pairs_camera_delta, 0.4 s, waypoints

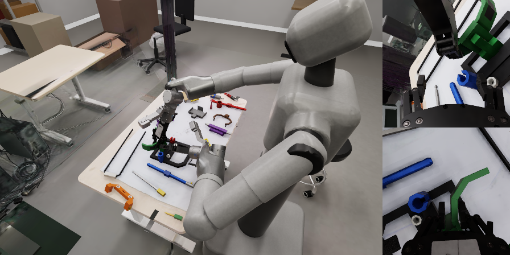R -173 80 1027, -38 85 37, -64 -52 56, 18. L -108 95 966, -83 -7 55, 53 24 82, 69. Camera 844, 0 -72 -69

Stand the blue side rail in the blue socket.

R: position x=+16 y=-51 z=-17 rotation rx=-0.1 ry=-0.2 rz=+0.5 grip=+1 | L: position x=-5 y=+8 z=-7 rotation rx=-8.5 ry=+6.6 rz=+8.0 grip=-4
